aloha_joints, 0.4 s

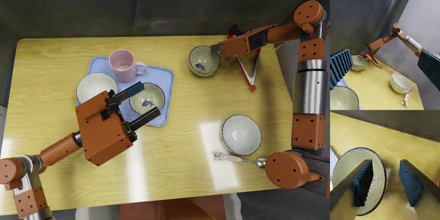R joints -66 119 -79 87 1 -85 149, 602 -153 84, 40 48 -78, 49 -83 -26, 34. L joints -74 -110 79 -117 -83 81 59, 367 109 214, 44 -88 16, -84 -34 43, 88. Camera 207 105 629, 30 -9 -95, -8 -99 7
[-1.287, -1.923, 1.375, -2.046, -1.440, 1.418, 1.032, 1.00, -1.150, 2.071, -1.382, 1.520, 0.010, -1.477, 2.608, 0.38]

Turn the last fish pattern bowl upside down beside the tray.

[-1.287, -1.923, 1.375, -2.046, -1.440, 1.418, 1.032, 1.00, -1.182, 2.063, -1.381, 1.469, 0.021, -1.406, 2.589, 0.29]
